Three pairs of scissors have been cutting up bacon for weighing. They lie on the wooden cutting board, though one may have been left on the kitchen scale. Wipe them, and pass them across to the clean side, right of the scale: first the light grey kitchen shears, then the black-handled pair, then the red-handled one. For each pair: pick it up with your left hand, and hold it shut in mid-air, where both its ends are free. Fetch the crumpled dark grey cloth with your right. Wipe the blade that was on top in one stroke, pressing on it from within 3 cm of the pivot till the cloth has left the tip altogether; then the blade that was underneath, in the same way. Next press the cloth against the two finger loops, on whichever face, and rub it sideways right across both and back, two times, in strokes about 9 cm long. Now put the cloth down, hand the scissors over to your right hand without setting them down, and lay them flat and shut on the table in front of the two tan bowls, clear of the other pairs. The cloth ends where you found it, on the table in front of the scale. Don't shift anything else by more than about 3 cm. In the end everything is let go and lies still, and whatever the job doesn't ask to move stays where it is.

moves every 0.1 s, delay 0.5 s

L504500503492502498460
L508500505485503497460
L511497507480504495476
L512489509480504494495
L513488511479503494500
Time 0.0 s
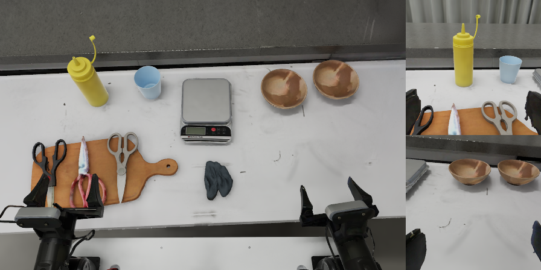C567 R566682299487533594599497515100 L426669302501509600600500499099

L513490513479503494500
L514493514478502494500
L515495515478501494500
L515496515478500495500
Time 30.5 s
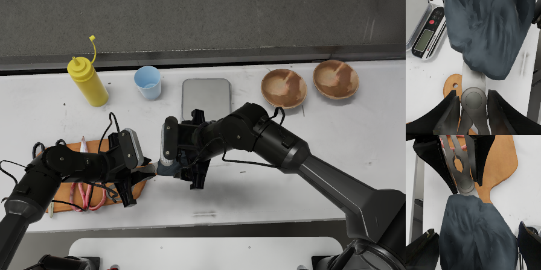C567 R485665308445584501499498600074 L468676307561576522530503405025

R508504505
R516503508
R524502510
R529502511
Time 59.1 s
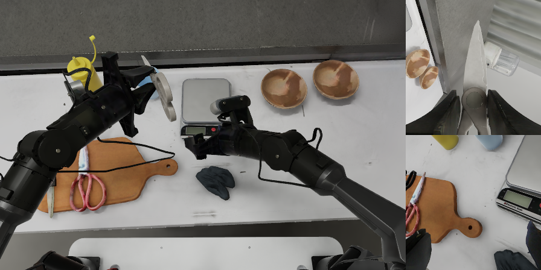C567 R497667324435566537576550542090 L475627337554535576493411546025

R484468504480498522500
R484466501480498523500
R483464498480498523500
R482461495480497524500
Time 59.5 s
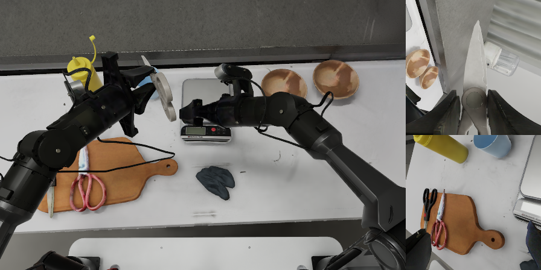C567 R494660335427562529568569525090 L475627337554535576493411546025

R482459492480496525500
R482457489480495525500
R481455486480494525500
R481452484480493526500
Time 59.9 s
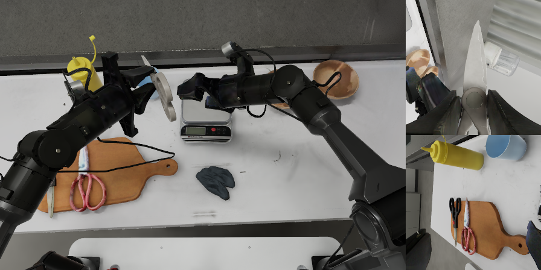C567 R492654342418553524555583508090 L475627337554535576493411546025

R479450482480493526500
R479448480481492526500
R475447477481491526500
R470446473481489526500
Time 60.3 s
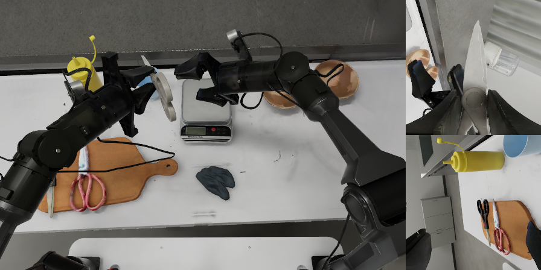C567 R489649347412542521541591491090 L475627337554535576493411546025

R473452471486489522500
R478459470492489517500
R483463471496489514500
R486464474498490513500
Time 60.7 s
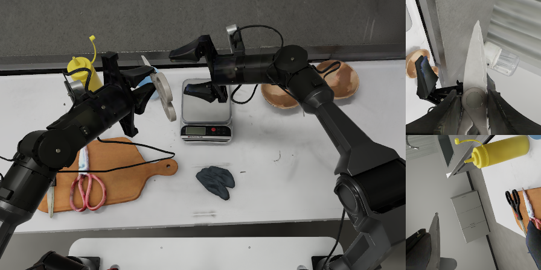C567 R484641350405527519520593468090 L475627337554535576493411546025

R487465475498490512500
R487465475498490512500
R490465475499490512500
R493466475500491511500
